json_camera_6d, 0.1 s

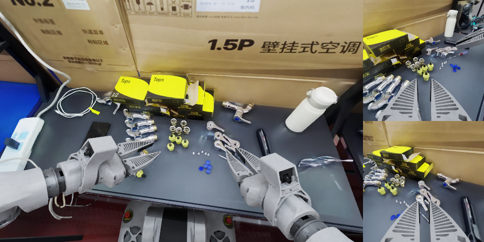R 155 97 514, -23 -35 91, 95 -26 14, 24. L -90 88 531, 66 -13 74, 59 69 -41, 32. Camera 562, -2 -53 -85
{"right": {"position": [0.155, 0.097, 0.514], "rotation": [-0.187, -0.898, -0.397, 0.955, -0.261, 0.141], "gripper": 0.024}, "left": {"position": [-0.090, 0.088, 0.531], "rotation": [0.461, -0.709, -0.534, 0.594, 0.694, -0.407], "gripper": 0.032}}

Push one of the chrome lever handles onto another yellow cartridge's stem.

{"right": {"position": [0.155, 0.097, 0.514], "rotation": [-0.187, -0.899, -0.397, 0.955, -0.261, 0.141], "gripper": 0.026}, "left": {"position": [-0.080, 0.091, 0.536], "rotation": [0.423, -0.724, -0.545, 0.609, 0.673, -0.420], "gripper": 0.033}}
